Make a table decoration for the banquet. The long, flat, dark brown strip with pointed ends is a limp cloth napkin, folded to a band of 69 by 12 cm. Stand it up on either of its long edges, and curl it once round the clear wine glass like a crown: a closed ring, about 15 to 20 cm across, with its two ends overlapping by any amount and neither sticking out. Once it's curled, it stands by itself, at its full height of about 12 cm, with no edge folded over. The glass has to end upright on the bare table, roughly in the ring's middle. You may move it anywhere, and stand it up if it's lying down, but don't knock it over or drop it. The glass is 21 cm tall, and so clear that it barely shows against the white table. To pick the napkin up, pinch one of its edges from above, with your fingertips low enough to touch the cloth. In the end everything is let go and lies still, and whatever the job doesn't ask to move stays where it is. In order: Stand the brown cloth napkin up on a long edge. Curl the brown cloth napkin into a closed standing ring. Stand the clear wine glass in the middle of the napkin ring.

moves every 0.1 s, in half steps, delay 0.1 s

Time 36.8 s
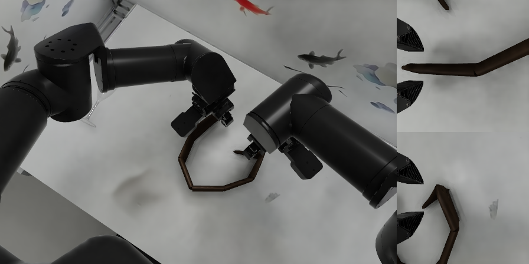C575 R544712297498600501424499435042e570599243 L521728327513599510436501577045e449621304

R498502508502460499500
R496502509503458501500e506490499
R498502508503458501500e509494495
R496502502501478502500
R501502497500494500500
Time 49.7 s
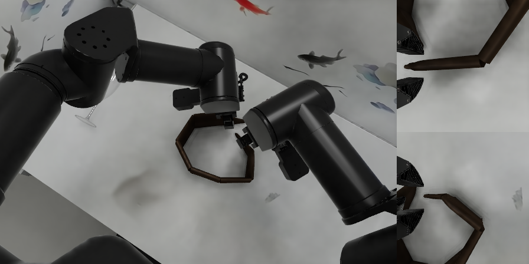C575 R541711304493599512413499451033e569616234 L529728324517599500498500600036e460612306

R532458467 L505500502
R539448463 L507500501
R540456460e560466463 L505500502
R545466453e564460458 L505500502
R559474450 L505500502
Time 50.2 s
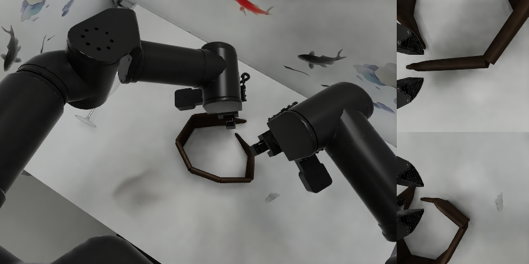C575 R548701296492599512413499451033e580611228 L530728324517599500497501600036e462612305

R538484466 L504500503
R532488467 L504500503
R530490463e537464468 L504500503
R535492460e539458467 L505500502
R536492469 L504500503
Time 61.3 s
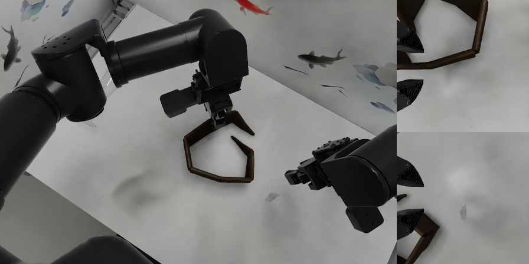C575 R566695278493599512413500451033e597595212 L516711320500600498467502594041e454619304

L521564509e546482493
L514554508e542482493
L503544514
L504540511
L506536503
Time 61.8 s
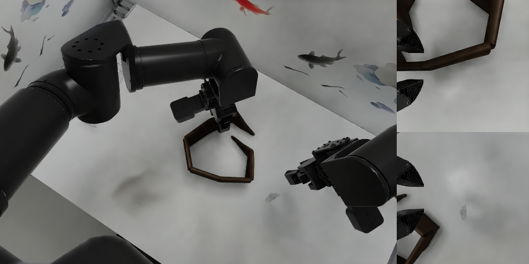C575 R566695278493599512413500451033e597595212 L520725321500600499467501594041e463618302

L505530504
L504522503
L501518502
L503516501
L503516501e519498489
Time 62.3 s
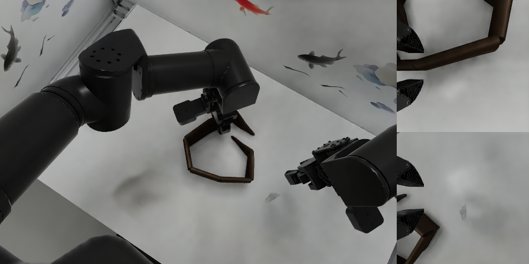C575 R566695278493599512413500451033e597595212 L520731322500600499467501594041e467619298

L503514501
L501510506
L503510505
L504508503
L503504501
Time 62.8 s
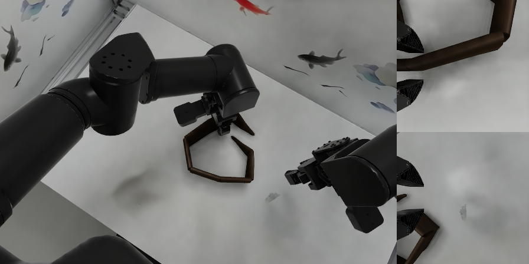C575 R566695278493599512413500451033e597595212 L520734322500600499467501594041e470619297

hold
hold
hold
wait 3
L500500500500500500460
L500500500500500500460
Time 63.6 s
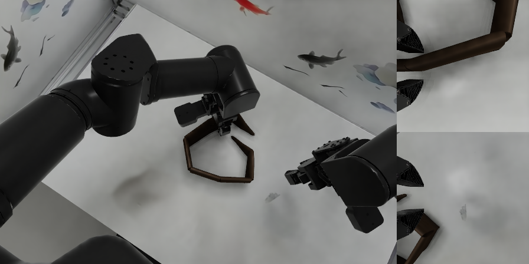C575 R566695278493599512413500451033e597595212 L521734322500600499467501594037e470619296

L500500500500500500468
L500500500500500500488
hold
hold
hold
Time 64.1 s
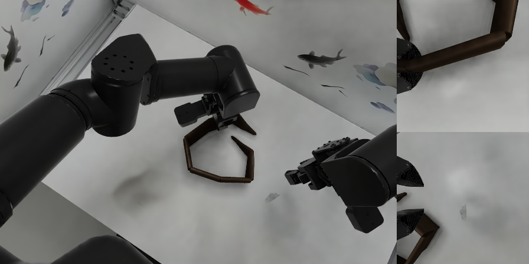C575 R566695278493599512413500451033e597595212 L521734322500600499467501594005e471619296

L503500501500504500496
L507498501501506502496
L511498499501514502496
L511498496500520500496
L510498497500526500496
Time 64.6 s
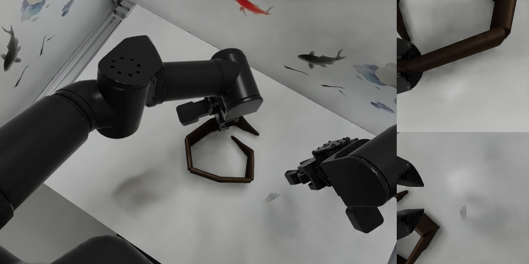C575 R566695278493599512413500451033e597595212 L522735321499600499473501596005e473618295

L512498493500532500496
L511498494502534499496
L509500491502534499496
L503500496501520502496
L501498497501518502496
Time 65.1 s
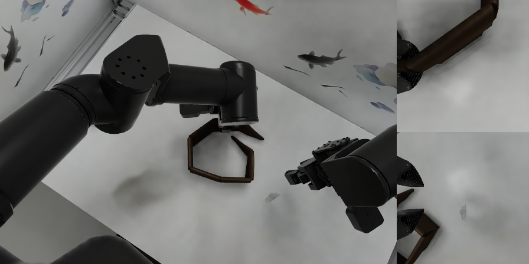C575 R566695278493599512413500451033e597595212 L525735319500600499499501600005e472617296

L503498494500524500496
L501498493500524500496
L498500496500520500496
L497500499500514500496
L496498500501508502496
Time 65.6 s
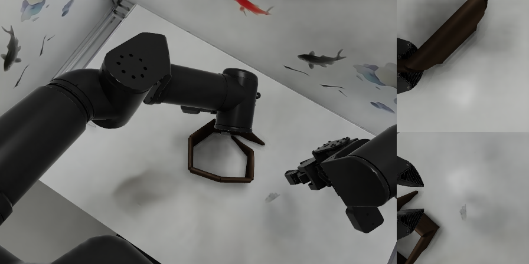C575 R566695278493599512413500451033e597595212 L525735317500600499516501599005e472616298

hold
Le495506498
Le495508498
L500502496
hold
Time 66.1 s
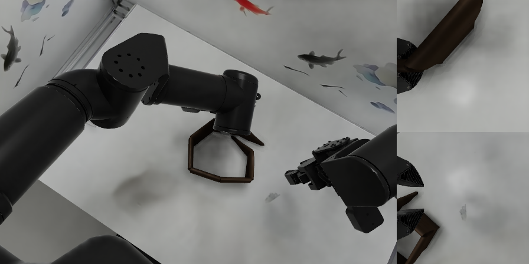C575 R566695278493599512413500451033e597595212 L525734317499600500518501598005e471616298

hold
hold
hold
hold
hold
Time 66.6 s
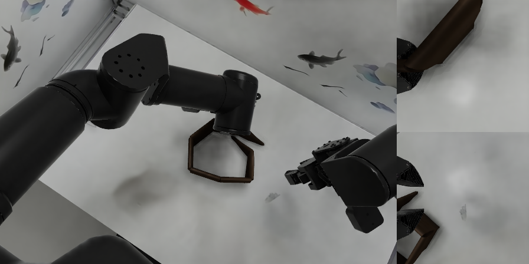C575 R566695278493599512413500451033e597595212 L525734317499600500518501598005e471616298

R500518525506500506474
R501536547508500511474
R502546546508500511480
R501546547509500513494
R503548551509500513500
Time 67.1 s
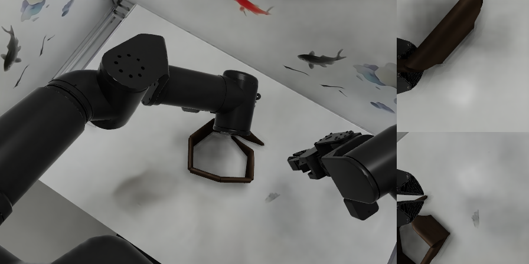C575 R566701288486597519413497450006e596597213 L525734317499600500518501598005e471617298

R503548548508500511500
R501548547509500513500
R501550552509502513500
R502548546507502512500
R494552544506500511500
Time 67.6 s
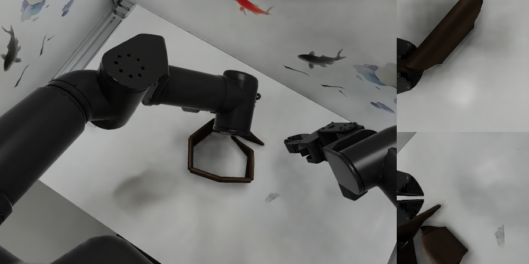C575 R567711302475593528414492449004e591604218 L525734317499600500518501598005e471617298

R492558543506500506500
R486556537503500505500
R479558532
R476562531
R470562525
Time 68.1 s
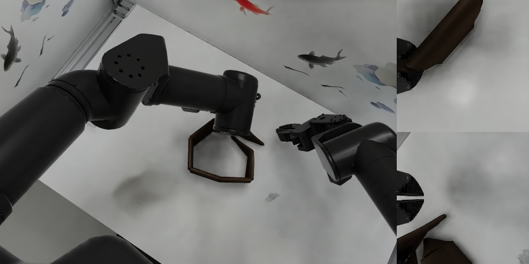C575 R564724313470590532415490449004e579613227 L525734317499600500518501598005e471617298

R471562522
R471566522
R477544512
R484528500
R491522496
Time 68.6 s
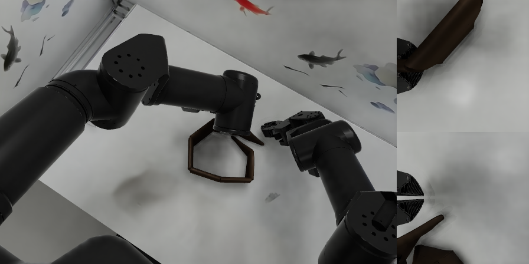C575 R558736318470590532415489449004e560622236 L525734317499600500518501598005e471617298

R481518485
R481510474
R490502465
R488496466
R483496464
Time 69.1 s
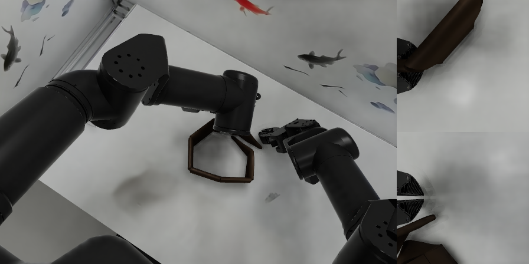C575 R555739313471590531414490449004e565622232 L525734317499600500518501598005e471617298

R483498468
R484498479
R486498483e515508478
R487500484e514508479
R485502485
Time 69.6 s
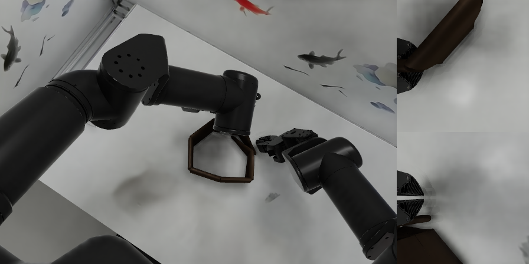C575 R553738307471590531415490449004e573622226 L525734317499600500518501598005e471617298

R487502489
R489502488
R488502486
R491502487
R493502490
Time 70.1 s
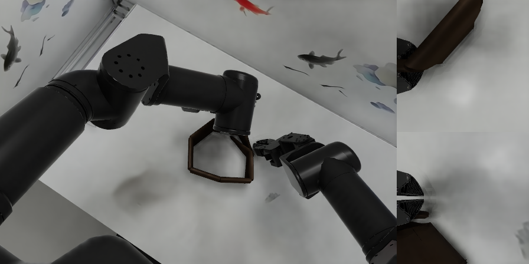C575 R550738305470590532415490449004e575623223 L525734317499600500518501598005e471617298

R494502494
R494502494
R495502496
R498502496
hold
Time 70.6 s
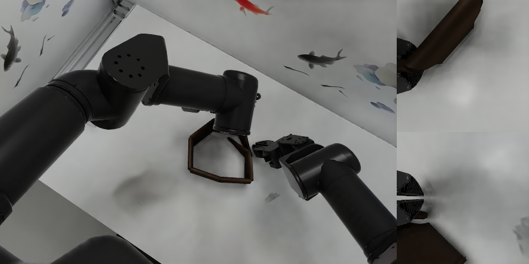C575 R550738304470590531415490449004e576623222 L525734317499600500518501598005e471617298

R496502497
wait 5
L500500500500500500540
L500500500500500500540
L500500500500500500540
L500500500500500500540
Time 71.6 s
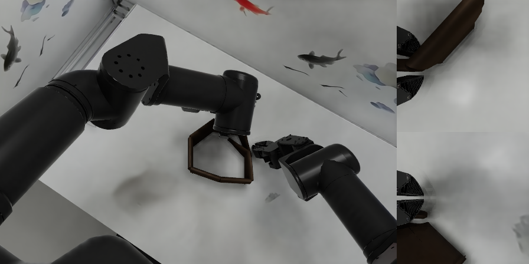C575 R549738303470590531415489449004e576623222 L525734317499600500518501598035e471617298

L500500500500500500540
L500500500500500500536
L500500500500500500523
L500500500500500500511
hold
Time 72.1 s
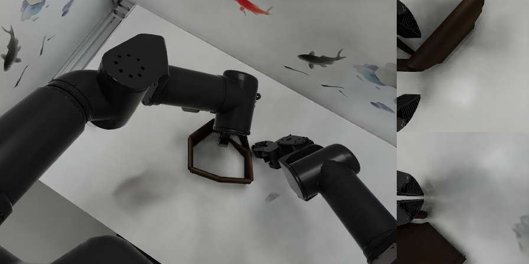C575 R549738303470590531415489449004e576623222 L525734317499600500518501598086e471616298

hold
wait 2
R510496506 L500488500
R521494509 L500476500499500498500
R535480510 L504450503499496498500
R540466510 L502430504501492497500
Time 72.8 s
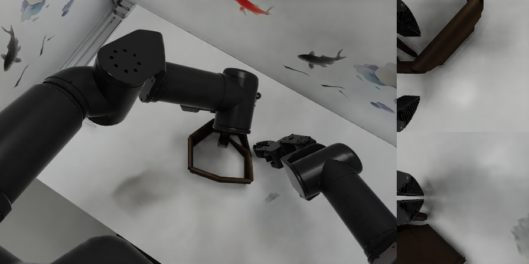C575 R551737304470590531415489449004e576622222 L524731317499600499518501598088e469615300

R544460506 L508420502503492496500
R528472505 L505446502
R536452492 L502432504502486499500
R549428478 L490406507503472501500
R565416469 L470406525505466497500
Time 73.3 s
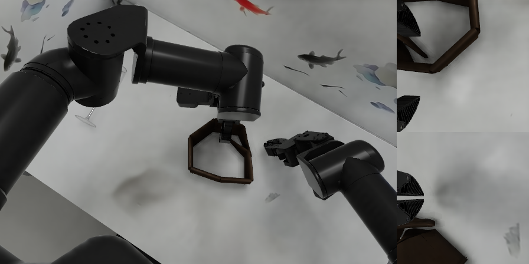C575 R559728302469590530415488449004e583617219 L523715317498600501507499600088e463609306

R553418464 L446430534505464497500
R536438467 L427466533503466501500e432500521
R531454477 L437484527502470499500e443492520
R519468481 L439492535505474502500
R517478486 L439496533504474503500
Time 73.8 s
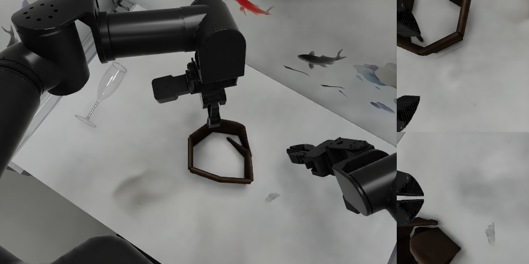C575 R569713294470590531415489449004e595607208 L509702325497600505479494598088e449608311

R513484491 L438500529503474501500
R511486492 L436502533503474501500e444480514
R509492495 L435502531503474501500e444474514
R504496500 L431498537506474503500
L434498534505476504500
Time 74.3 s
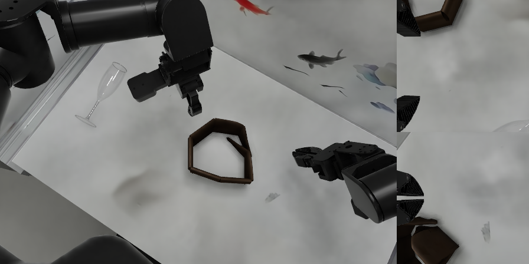C575 R571710292470590531415489449004e597604205 L494702333495600507457491590088e436607313

L436500528502476504500
L435500531504474503500
L435500531504474503500
L436500528502474504500e459484500
L435500531502474504500e461482499
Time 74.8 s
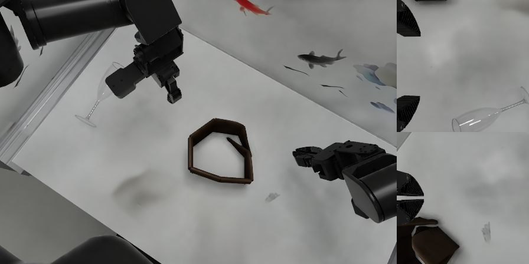C575 R572710292470590531415489449004e597604205 L478702340490599508439488578088e424605313

L432500535505474504500
L432502535505474504500
L430508531502476504500
L431508533502476504500
L433516532502478504500
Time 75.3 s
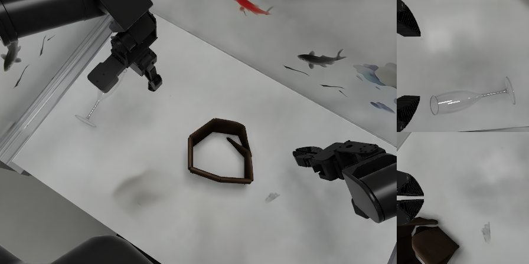C575 R572710292470590531415489449004e597604205 L461702348485599508424484563088e415603312

L435524531501480502500
L438526529502484504500
L457516521502488504500
L466514514501490502500
L466516514500492500500
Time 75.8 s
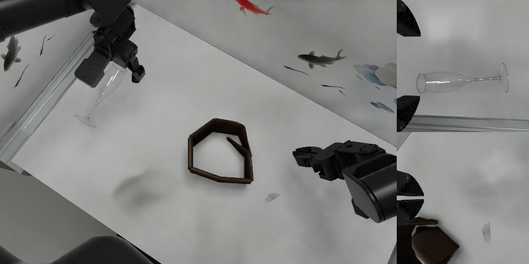C575 R572710292470590531415489449004e597604205 L449707355483598507416482551088e412603311

L463516516501492502500
L470512512501492502500
L478510510501494502500
L480508509
L485506506501496502500
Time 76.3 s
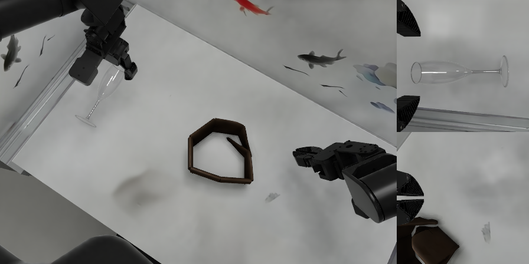C575 R572710292470590531415489449004e597604205 L442710358482598506414481547088e412603311

L487506505
L489506504
L487506505500496500500
L489506504
L492504502
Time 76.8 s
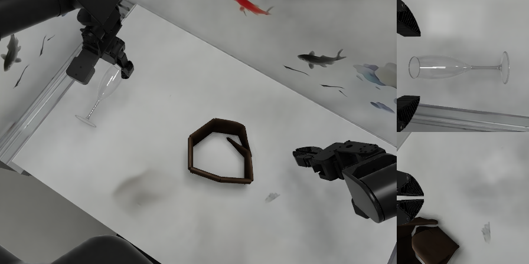C575 R572710292470590531415489449004e597604205 L439711359481598506412481544088e412604311

hold
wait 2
L494530501
L488558502499500503500
L485552497
L486550499
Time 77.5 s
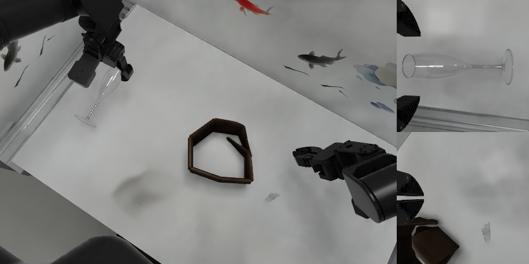C575 R572710292470590531415489449004e597604205 L438718360481598506413480544088e415606310

L484556504
L484560500
L488536500
L489528501
L492528502
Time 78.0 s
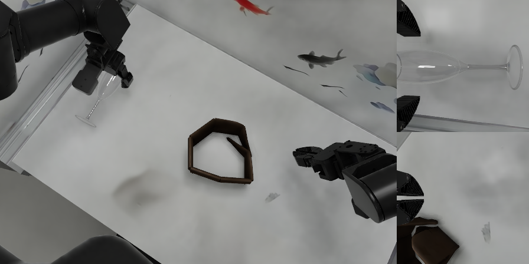C575 R572710292470590531415489449004e597604205 L435729360480598505413480544088e421612310

L493530499
L491524500
L492518502
L494512501
L497510499
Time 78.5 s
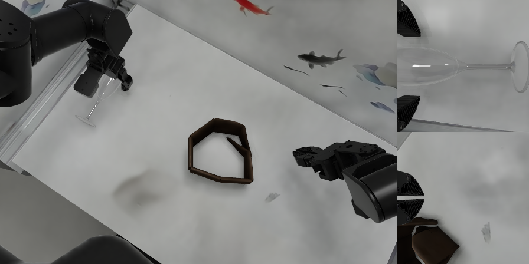C575 R572710292470590531415489449004e597604205 L434735360480598505412480544088e427615309

L496512500
L496514500
L496512500
L496508502
L496504502
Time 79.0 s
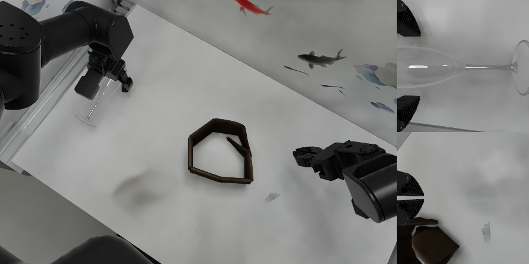C575 R572710292470590531415489449004e597604205 L433738360480598505412480544088e429617308

hold
hold
hold
L498500501500500500462
L500500500500500500462
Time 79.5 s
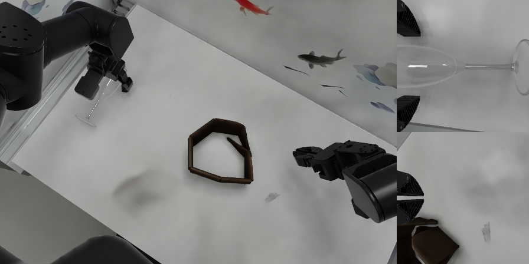C575 R572710292470590531415489449004e597604205 L433739360480598505412480544088e430617308

L500500500500500500468
L502500499500500500485
L502500499500500500490
L502500499500500500490
L502500499500500500490
